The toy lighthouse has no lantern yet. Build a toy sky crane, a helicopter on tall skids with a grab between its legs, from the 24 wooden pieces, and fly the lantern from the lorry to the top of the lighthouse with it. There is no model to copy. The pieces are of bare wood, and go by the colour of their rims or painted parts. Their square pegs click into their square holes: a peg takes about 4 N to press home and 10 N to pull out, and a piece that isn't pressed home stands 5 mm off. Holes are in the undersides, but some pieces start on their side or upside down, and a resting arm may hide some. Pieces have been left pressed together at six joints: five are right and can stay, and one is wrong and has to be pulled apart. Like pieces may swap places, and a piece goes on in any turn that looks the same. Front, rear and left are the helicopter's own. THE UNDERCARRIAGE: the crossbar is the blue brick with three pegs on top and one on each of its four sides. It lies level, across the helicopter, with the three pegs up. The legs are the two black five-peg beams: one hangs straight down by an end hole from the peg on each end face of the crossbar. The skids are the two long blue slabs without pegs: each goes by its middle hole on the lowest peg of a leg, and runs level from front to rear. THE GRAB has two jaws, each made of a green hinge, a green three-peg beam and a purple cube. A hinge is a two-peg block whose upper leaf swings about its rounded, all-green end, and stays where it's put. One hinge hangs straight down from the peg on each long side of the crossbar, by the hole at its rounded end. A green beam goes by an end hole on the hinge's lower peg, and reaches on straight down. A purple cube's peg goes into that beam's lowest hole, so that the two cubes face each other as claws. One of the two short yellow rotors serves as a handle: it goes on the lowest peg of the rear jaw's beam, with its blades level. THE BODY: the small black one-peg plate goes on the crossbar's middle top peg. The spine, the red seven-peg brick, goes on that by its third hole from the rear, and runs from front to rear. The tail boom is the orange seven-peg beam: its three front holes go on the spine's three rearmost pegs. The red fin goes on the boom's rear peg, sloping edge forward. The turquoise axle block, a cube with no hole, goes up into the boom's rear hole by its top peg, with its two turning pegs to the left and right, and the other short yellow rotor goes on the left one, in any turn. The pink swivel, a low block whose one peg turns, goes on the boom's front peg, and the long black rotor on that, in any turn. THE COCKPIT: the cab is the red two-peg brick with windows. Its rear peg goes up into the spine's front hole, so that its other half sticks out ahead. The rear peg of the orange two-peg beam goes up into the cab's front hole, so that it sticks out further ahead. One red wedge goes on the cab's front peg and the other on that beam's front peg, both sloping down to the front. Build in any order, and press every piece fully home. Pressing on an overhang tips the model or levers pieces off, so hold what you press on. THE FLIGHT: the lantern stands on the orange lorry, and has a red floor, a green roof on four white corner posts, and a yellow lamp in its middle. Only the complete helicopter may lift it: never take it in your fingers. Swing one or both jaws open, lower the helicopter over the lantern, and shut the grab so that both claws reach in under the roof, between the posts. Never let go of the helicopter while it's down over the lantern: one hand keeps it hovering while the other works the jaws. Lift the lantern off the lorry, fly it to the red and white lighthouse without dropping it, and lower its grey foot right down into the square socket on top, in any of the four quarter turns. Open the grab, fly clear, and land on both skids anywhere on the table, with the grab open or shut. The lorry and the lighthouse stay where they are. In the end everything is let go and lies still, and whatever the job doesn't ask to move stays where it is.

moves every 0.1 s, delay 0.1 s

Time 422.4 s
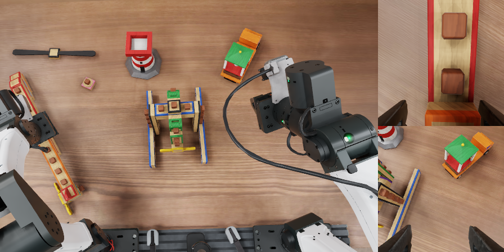C571 R540658319479578558594499535049 L402710317478593530586504552050

L502502501500501499461
L500502500500500500469
L500502500499500500469
L500502500499500500469
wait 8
L501494500
L501485501
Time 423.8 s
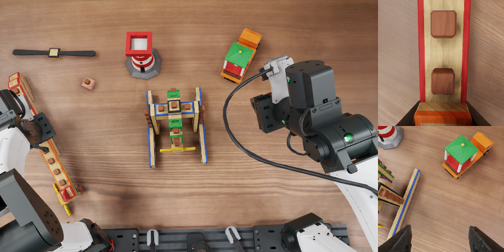C571 R540658319479578558594499535049 L402710317478593530586504551032

L503476504
L504466510502501500490
L512459521503503501490
L519453530505505501490
L525448540507506502490
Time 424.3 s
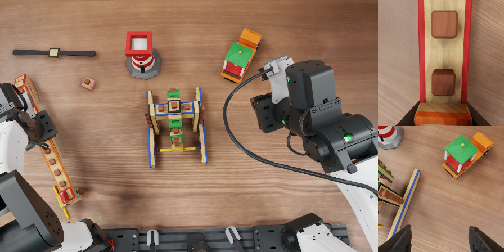C571 R540658319479578558594499535049 L407706317483596522588504548031

L528447544508505502490
L532450540506504501490
L535454536505503500490
L536455531505503501490
L538453529505503501490
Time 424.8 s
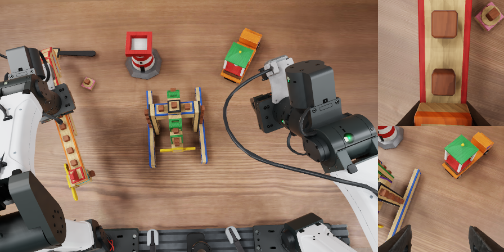C571 R540658319479578558594499535049 L423693330488596524593502536031

L540452524505503501490
L541453522506502501490
L542454517506502501490
L544456514505502501490
L546459510505503500490
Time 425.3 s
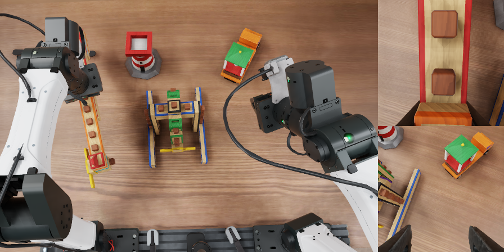C571 R540658319479578558594499535049 L443681336492597522596502526031

L547463508505503500490
L548465503505503500490
L549467501505503500490
L549468497505503500490
L548468494506503500490
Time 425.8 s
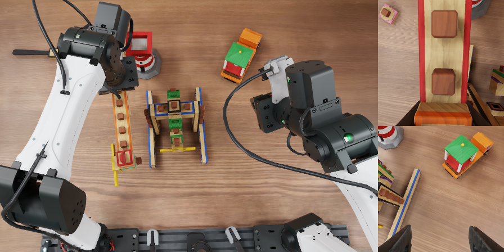C571 R540658319479578558594499535049 L466673335494598520599503515031

L547468490506503500490
L546468488506503500490
L544470485506503500490
L542472484506503500490
L532480486505501500490
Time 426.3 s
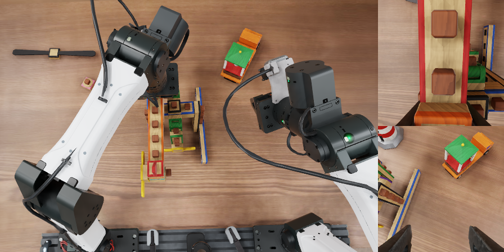C571 R540658319479578558594499535049 L488667328495598519600504503032

L524486490506500499490
L511495496506498499490
L502501500505497500490
L496500500504497500490
L494492500505497500490
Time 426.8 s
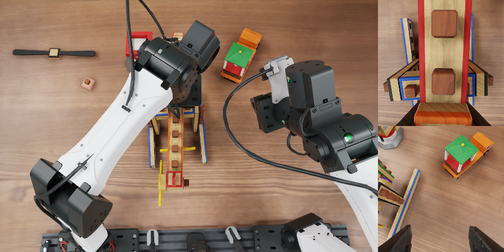C571 R540658319479578558594499535049 L498669324496598520600504499032

L495487501506498499490
L495487501505498499490
L495487500505498499490
L495486500505498499490
L495487500505498499490
